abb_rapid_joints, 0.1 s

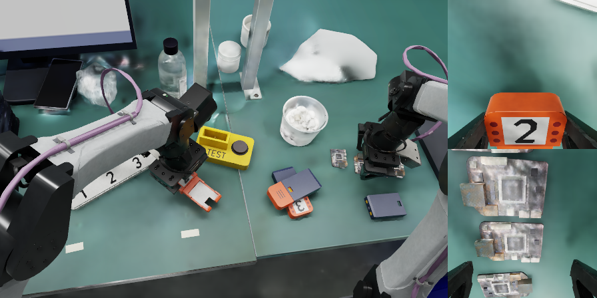R joints -24 112 71 -50 -2 81, 316 -446 31, 1 3 -100, -96 27 0, 75. L joints -44 132 105 -59 4 -87, 322 -19 41, 1 -10 -99, 67 -74 8, 53. Camera -1 -1 707, 49 -15 -86, -16 -98 8
T_ROB_R: MoveAbsJ [-24.1,111.8,71.4,-49.7,-1.9,81.5], vmax, fine, tool0;
T_ROB_R: g_MoveTo 75.0;
T_ROB_L: MoveAbsJ [-44.2,131.7,104.9,-58.7,4.0,-86.6], vmax, fine, tool0;
T_ROB_L: g_MoveTo 52.7;

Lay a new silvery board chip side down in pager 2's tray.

T_ROB_R: MoveAbsJ [-24.3,111.4,72.8,-49.1,-0.4,81.2], vmax, fine, tool0;
T_ROB_R: g_MoveTo 75.4;
T_ROB_L: MoveAbsJ [-43.8,132.8,103.1,-59.2,4.6,-87.2], vmax, fine, tool0;
T_ROB_L: g_MoveTo 11.9;
